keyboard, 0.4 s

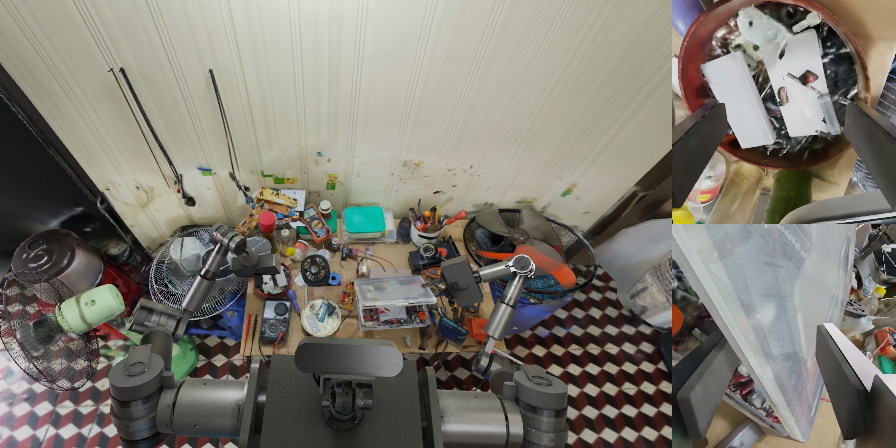R 340 1130 485, -83 55 -6, -45 -60 66, 34. L -227 1226 577, 12 98 13, -99 13 -4, 56. Camera 1330, 2 83 55, 100 -3 0

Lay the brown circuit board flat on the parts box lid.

R> f14 s18 i8 q6 l2 L> x1
